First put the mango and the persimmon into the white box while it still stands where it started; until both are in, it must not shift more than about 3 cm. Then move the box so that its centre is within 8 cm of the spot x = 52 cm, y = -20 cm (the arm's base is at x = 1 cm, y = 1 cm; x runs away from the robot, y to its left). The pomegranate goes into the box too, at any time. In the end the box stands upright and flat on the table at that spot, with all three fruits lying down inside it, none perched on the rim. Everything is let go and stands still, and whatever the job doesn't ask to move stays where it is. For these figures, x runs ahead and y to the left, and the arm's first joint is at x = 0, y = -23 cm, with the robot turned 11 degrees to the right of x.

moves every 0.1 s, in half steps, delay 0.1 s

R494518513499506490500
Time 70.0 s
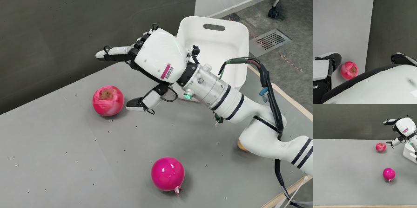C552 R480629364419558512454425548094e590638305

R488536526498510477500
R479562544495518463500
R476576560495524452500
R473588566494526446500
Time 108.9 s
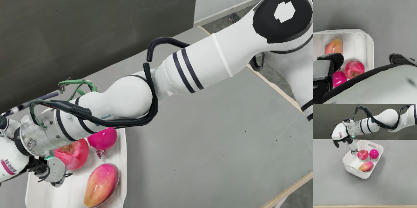C552 R440645317494600507400495494088e539568330

hold
hold
hold
hold
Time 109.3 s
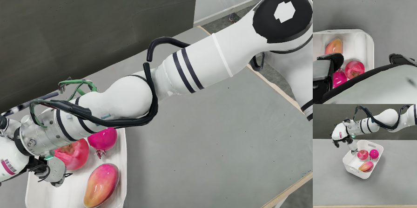C552 R440645317494600507400495494088e539568330

hold
hold
hold
hold
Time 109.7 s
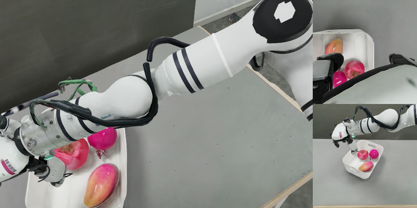C552 R440645317494600507400495494088e539568330

done
